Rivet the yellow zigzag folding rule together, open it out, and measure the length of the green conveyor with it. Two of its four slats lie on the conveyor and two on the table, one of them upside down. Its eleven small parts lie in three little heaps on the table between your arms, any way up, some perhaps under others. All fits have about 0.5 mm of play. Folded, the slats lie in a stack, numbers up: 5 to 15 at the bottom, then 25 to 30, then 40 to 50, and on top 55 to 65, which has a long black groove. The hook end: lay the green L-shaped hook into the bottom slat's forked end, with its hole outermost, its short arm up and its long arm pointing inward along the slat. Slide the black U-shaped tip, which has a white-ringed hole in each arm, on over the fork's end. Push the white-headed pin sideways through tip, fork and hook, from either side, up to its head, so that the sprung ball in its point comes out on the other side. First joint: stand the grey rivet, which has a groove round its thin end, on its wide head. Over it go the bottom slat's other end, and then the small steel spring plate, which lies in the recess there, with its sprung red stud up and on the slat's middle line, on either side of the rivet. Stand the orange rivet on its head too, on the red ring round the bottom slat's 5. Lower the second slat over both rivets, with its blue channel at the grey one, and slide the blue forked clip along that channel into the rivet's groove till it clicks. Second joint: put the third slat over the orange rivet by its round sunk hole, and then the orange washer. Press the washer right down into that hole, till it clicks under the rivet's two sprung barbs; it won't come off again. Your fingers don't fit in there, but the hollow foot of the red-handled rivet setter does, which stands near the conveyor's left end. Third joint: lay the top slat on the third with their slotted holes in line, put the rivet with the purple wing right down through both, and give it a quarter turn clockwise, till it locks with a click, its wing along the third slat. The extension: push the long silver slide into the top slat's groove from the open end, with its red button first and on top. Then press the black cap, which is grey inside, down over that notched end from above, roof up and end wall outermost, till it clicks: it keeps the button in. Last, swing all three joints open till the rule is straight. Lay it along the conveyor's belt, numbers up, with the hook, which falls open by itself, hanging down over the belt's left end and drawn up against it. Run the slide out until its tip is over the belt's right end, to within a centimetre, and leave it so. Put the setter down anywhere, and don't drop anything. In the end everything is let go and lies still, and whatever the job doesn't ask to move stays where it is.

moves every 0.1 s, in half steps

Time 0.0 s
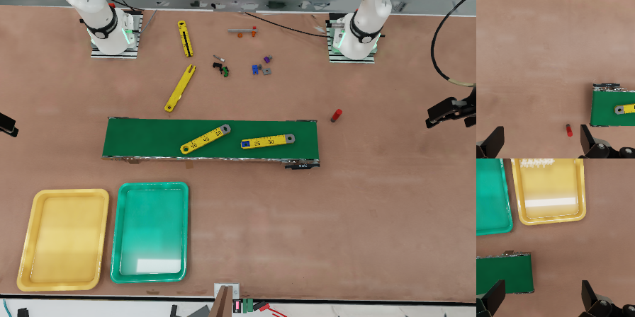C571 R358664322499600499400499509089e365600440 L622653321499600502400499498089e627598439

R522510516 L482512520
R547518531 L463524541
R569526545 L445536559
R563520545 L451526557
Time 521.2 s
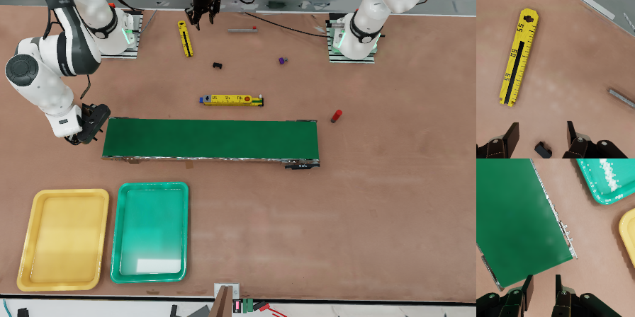C571 R384724346501600499456499410030e370597449 L468733469497600497586504552060e577613461

L403538566506532492500
L415538556506526494500
L413542558506526494500
L411544562506528494500
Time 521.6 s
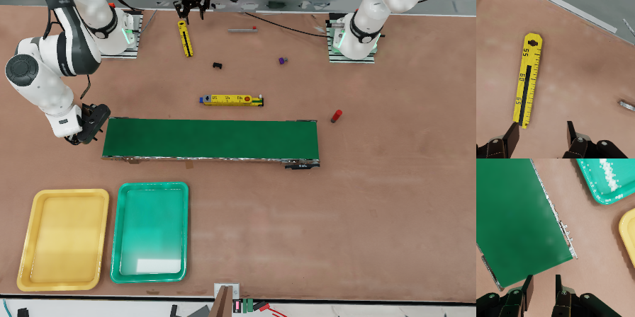C571 R384724346501600499456499410030e370597449 L458733475497600497591504541060e570620461

L405542570506532494500
L419540561506526494500
L429560555506522494500
L443574545506518494500
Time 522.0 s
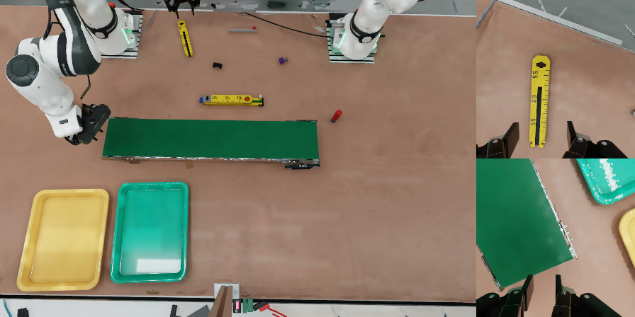C571 R384724346501600499456499410030e370597448 L448734482497600496595504531060e563628464

L451582539506516494500
L459580535506514494500
L469576529506512494500
L476570524506510494500
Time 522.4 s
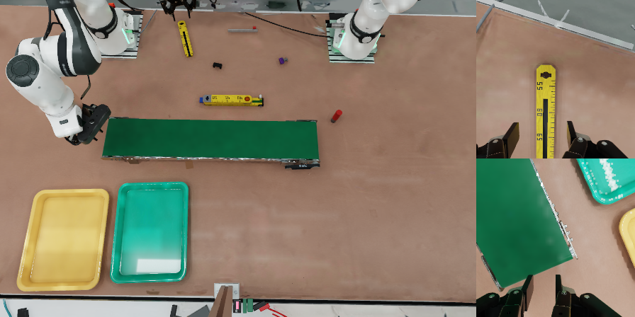C571 R384724346501600499456499410030e370597448 L444741485498600497596503527060e558635465

L484564520506508494500
L488558518506506494500
L490556518506506496500
L490556518504506496500
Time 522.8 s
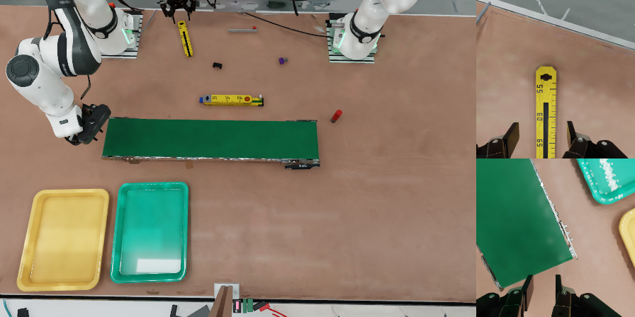C571 R384724346501600499456499410030e370597448 L444744485499600497596502527060e557638465

L490558518504506496500
L488554518506506496500
L488550518506506498500
L486546518506506498500
